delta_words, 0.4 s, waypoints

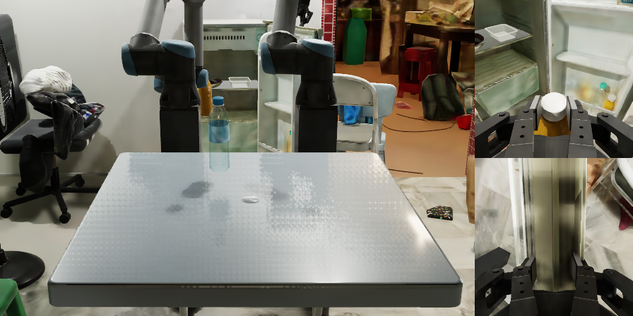R 279 310 3045, -18 98 -12, 88 22 41, 36. L -157 491 2803, 58 45 68, 77 -2 -63, 27. Camera 562, 0 30 95, 100 1 0

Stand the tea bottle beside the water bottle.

R right 0 tipaway 0 close 35 L left 122 up 88 near 81 ccw 13 tipleft 1 close 27
